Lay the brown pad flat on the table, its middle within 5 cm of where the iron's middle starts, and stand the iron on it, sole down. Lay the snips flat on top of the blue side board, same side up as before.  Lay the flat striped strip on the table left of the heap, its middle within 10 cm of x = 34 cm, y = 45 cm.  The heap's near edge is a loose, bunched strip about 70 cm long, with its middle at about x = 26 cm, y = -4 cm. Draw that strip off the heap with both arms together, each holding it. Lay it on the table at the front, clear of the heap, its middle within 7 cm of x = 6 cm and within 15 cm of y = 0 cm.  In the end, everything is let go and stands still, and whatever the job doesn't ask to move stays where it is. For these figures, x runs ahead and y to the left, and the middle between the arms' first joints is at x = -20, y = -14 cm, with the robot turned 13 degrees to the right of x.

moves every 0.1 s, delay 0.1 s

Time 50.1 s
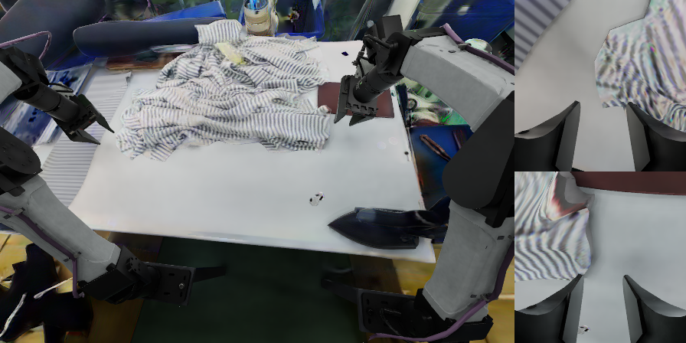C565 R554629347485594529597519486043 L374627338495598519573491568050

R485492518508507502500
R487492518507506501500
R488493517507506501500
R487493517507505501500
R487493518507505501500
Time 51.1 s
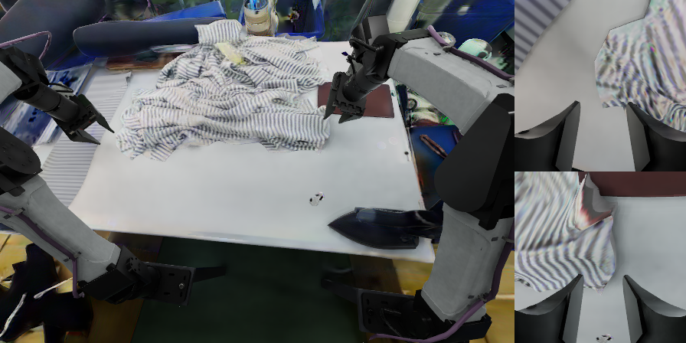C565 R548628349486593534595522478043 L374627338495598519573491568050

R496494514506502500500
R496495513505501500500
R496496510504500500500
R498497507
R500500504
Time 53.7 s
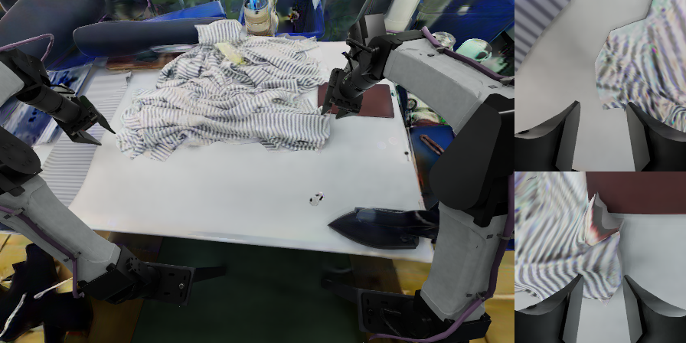C565 R547630353486591538595523478043 L374629338495598519573491568050

R503523502 L499527507
R503521502 L500526506
R503521500 L500523505
R503521499 L500519505
R503523498 L500516505
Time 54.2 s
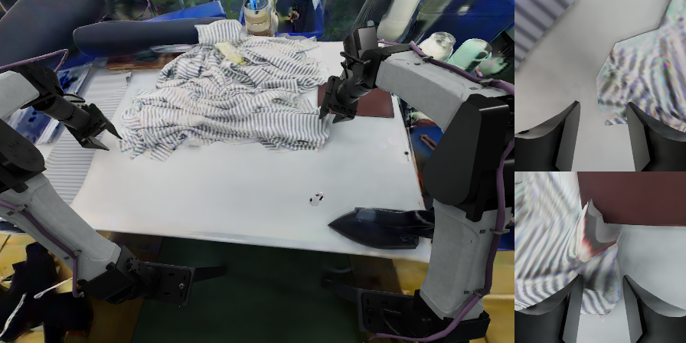C565 R546635355486591539595523479043 L374637338495598518573491568050

R504525496 L500515505
R504525495 L501515504
R504526494497498500500 L501515503
R504528493497498500500 L502515502
R504530492497498500500 L502515502
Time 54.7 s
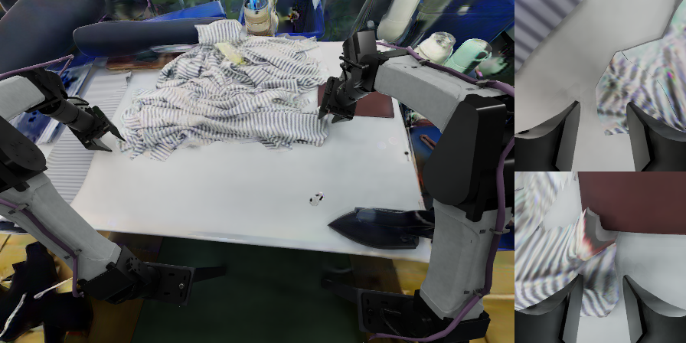C565 R546637356486590542595524480043 L373640339495598519573491568050

R504528492496499500500 L502512502
R505528491496499499500 L502510502
R507527491496499498500 L502510502
R507527491496500497500 L502510502
R507527491495500497500 L502510501
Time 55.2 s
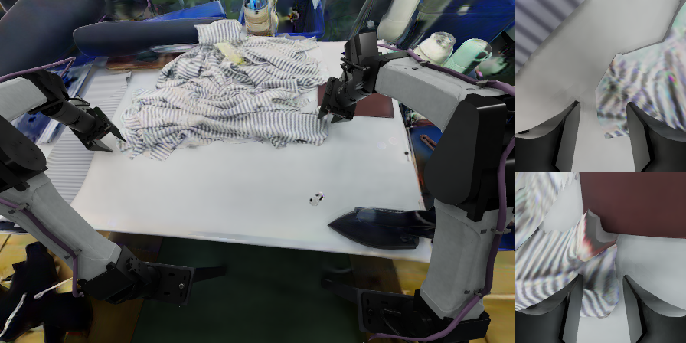C565 R546637357483589542594527480043 L373641339494598519573491568050

R507527490495500497500 L502509501
R507527490495500497500 L502509501
R507527490495500497500 L502508501
R507527490495500497500 L502509501
R507527490495500497460 L502509501500501500460
R507527490495500497460 L502509501500501500460
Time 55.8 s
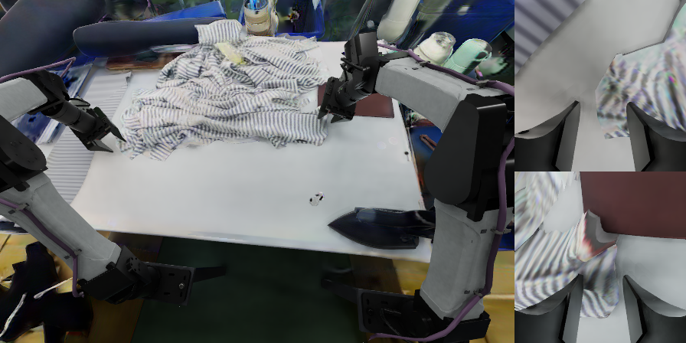C565 R546637357483589543594528481025 L374641340496598521573489567035

R508528488494500497476 L500509498498500501465
R502523487494499499493 L502509494497500499488
R502521487494499499493 L503508495497500499491
R502521487494499499493 L503508495497500498491
R502521487494499499493 L503508495497500498491
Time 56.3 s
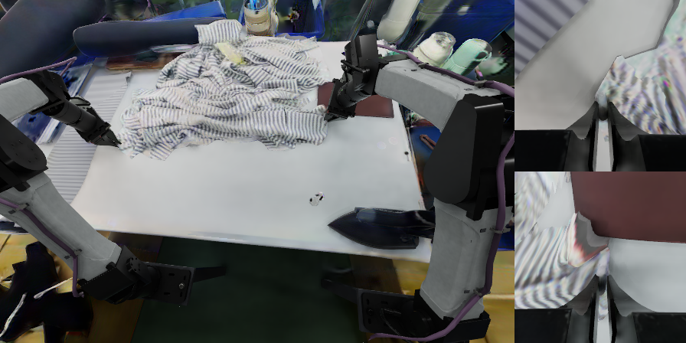C565 R547639358485589543595525480008 L373641341493597522573490567009

R502521487494499499493 L503508495497500498491
R502521487494499499493 L503508495497500499491
R502521487494499499493 L503508495497500499491
R502521487494499499493 L503508495497500498491
R502521487494499499493 L504508495497500498491
R502521487494499499493 L504508495497500498491
R502521487494499499493 L503508495497500498491
R502521487494499499493 L503508495497500498491
R501510490494499499493 L502497496497500499491
R501499493494499499493 L501485497497500498491
R499488492494499499493 L496479486497500498491
R497478491495499499493 L491472475
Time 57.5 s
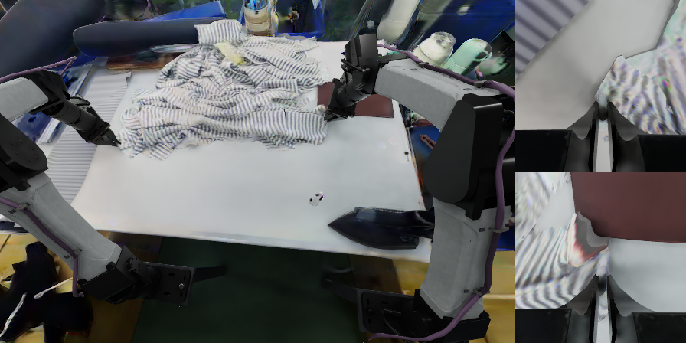C565 R547639358486589542595525479008 L373641341494597521573490567009

R492478478496499499493 L487474461
R487479468497498500493 L485474449499500499492
R486479464 L484474450
R485474461 L482474455501501502492
R485475462 L482473461503502503492
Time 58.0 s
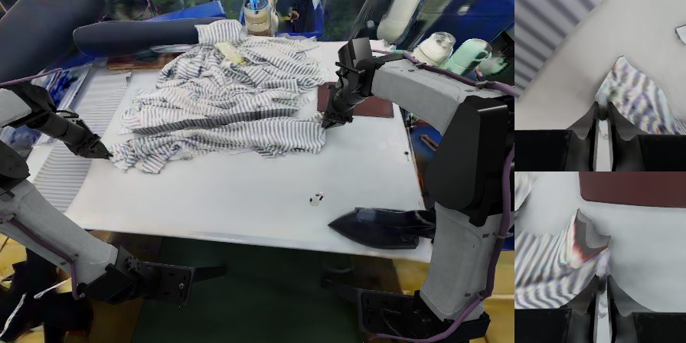C565 R543639347485593534596522481008 L369640326497599516571491570009

R487474467504501501493 L484473465504502503492
R484473468506501501493 L482473464505502503492
R482474469507500501493 L481473464505502504492
R484474472507501502493 L483473467506502504492
R483473472507501502493 L482473466506502504492
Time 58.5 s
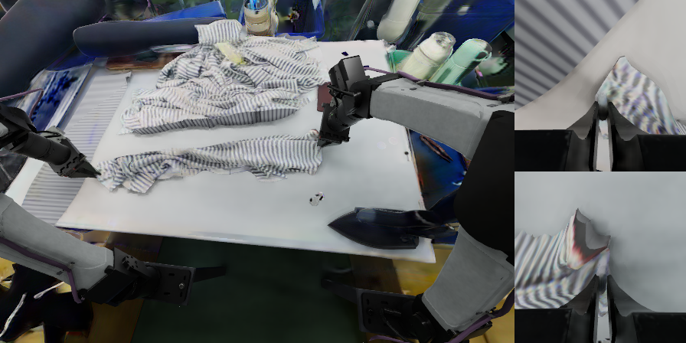C565 R538638330487594532596520482008 L364640309497599514570492571009

R483473472507501503493 L482473468507502504492
R483474472507501502493 L484473470507502504492
R484477477507501503493 L485476474506502504492
R486480483508501503493 L488479480506503504492
R489483487507501503493 L490481485506503503492
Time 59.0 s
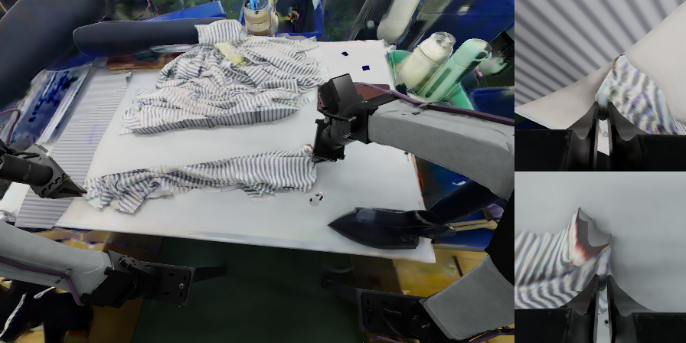C565 R533637318487594532596520483008 L359640295497599514569492572009

R491483490507501503493 L492482488506502503492
R492481495507501503493 L493479493506502503492
R494483499507501503493 L495482496506502504492
R495485501506500503493 L496485499505502503492
R496488502506500503493 L497488499505501503492
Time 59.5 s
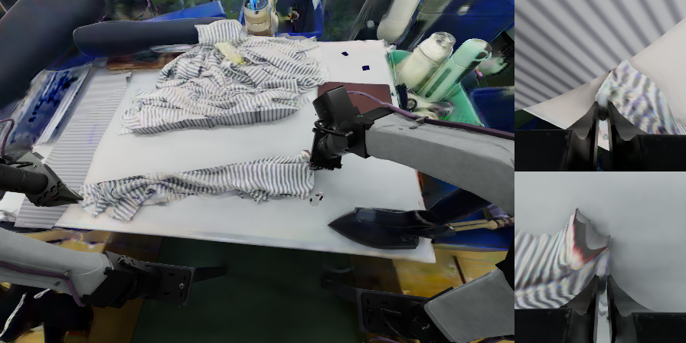C565 R531639314487593533597519483008 L357641292497599516570491571009

R496490502506500503493 L497490499504501503492
R496492502506500503493 L498492498504501502492
R495493502505500503493 L498494498503501502492
R495493502505500503493 L498494498503501502492
R496493502504500503493 L498493498503501502492
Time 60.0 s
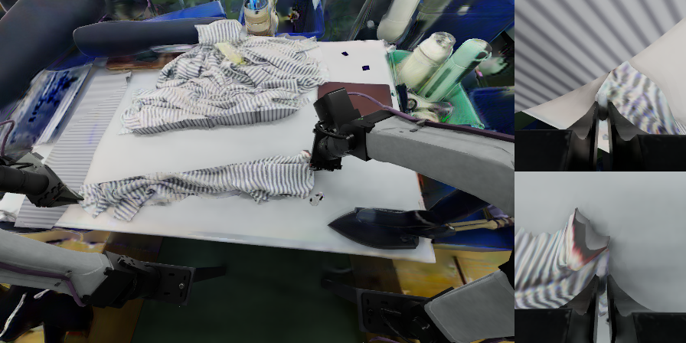C565 R531639314487593535596520483008 L357641292496598517570491571009

R495493502504500503493 L498493498
R495493502504500503493 L498493498
R496493502504500503493 L498493498
R495493502504500503493 L499493498
R495493502504500503493 L498493498
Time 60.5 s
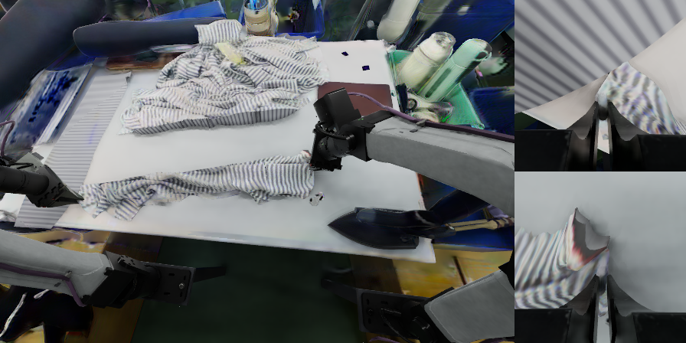C565 R531639314487593535596520483008 L357641292495598518570491570009

R496493502504500503493 L499493498
R495493502504500503521 L499493498502500501520
R495493502504500503521 L499493498502500501520
R495493502504500503518 L499493498502500501517
R490492501503499505500 L504493499
R490491500503499505500 L505492500
R490491500503499505500 L505492500
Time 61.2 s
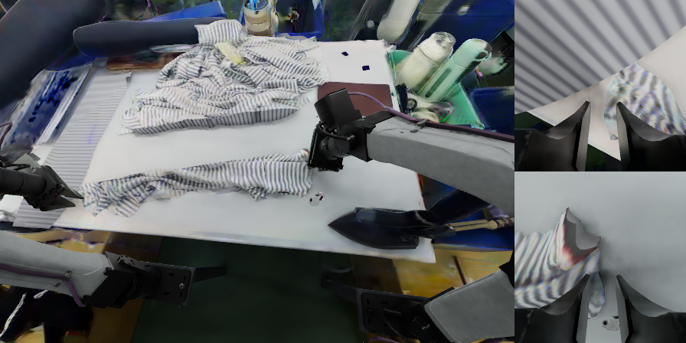C565 R533640315489593536597518482027 L355641292493598518570492571028

R491492500503499505500 L505493500
R491477500503499505500 L505488500
R491462501503499505500 L505484500
R491447501503499505500 L505479500
R491448501503499505500 L505479500
R496445510505498505505 L505475500
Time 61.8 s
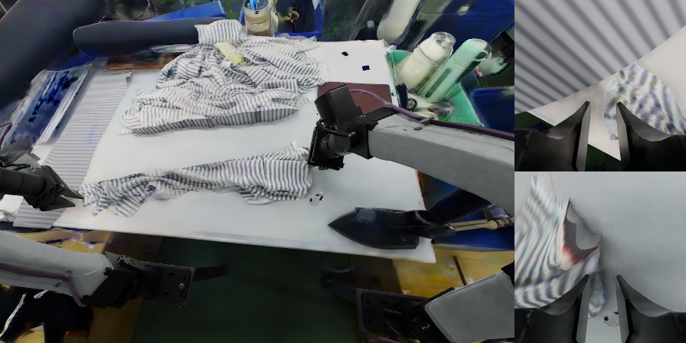C565 R532636316489593536597519482027 L355641292493598518570492571028

R504449516506497504505 L505470500
R509454518505496503500 L504467500
R517463525508494503508 L501463501
R524474530509493502508 L497460503503500502500
R526481534511492501505 L495457504504500503500
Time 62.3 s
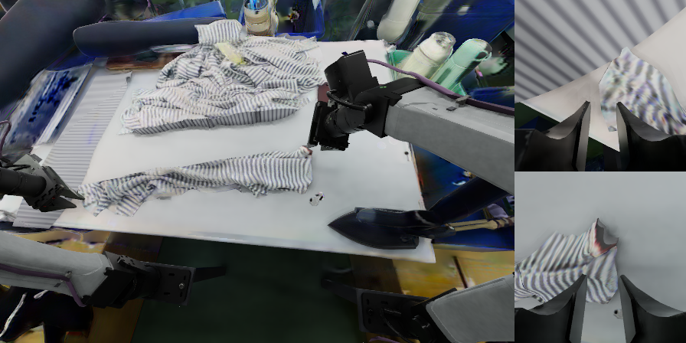C565 R533623324484589543596524486037 L357640291497599516570491571028

R523483542513491501508 L496458504504500504500
R519485548515490502508 L498459503504500503500
R518487551516489502505 L498459502504500503500
R513487538513491502500 L497463503504500503500
R513485539514491502507 L498463502504500503500
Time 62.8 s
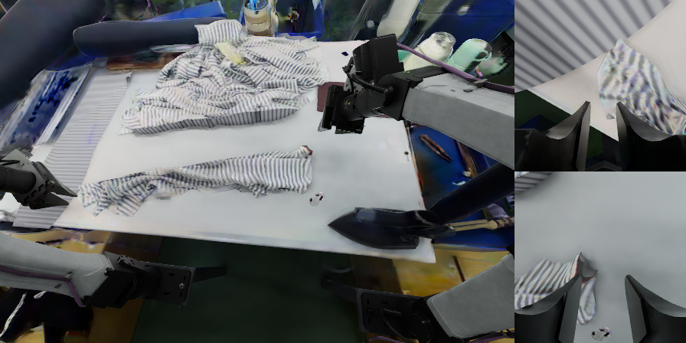C565 R542623337480584551596526495047 L357634291497599516570490571028

R513483542515491502507 L499462502504500503500
R516483550517490502505 L499460501504500504500
R515484540514493502500 L498462502504500504500
R516484540514492502508 L499462502504500504500
R515483542515491502507 L500462501504500504500
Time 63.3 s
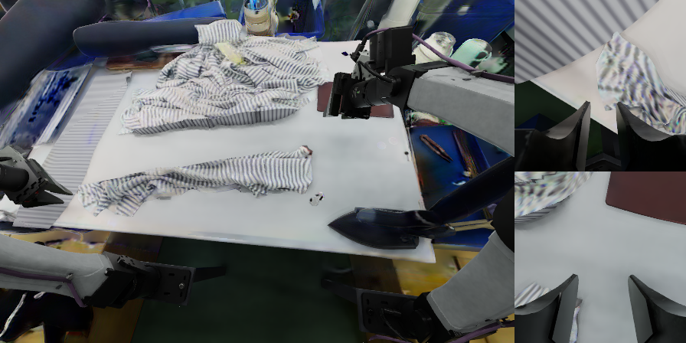C565 R548623350474577558596528505057 L357629291497599516570490571028

R518482550517491502505 L501460500504500504500
R515484538514493502500 L500463501504500504500
R517484538514493501507 L500462501504500504500
R516483541515491501507 L501462500503500504500
R519481549517491502505 L503461500503500503500
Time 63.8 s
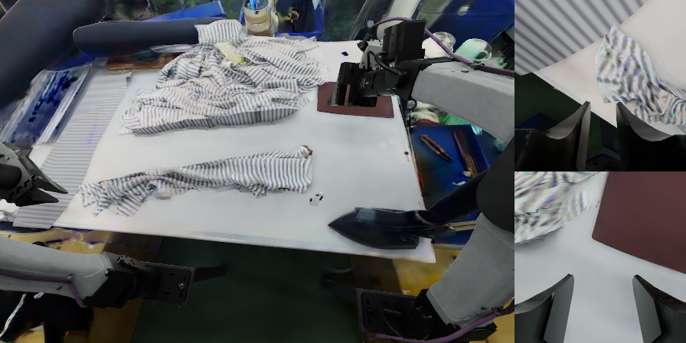C565 R553623364468570564594529515068 L358626291498599516570490571028

R516483537514493501500 L502463500504500504500
R518484536514493501508 L503463500504500504500
R517483539515491501507 L505463499504500504500
R520482547517490501500 L505461499504500504500
R522487548517491501505 L507458499504500504500
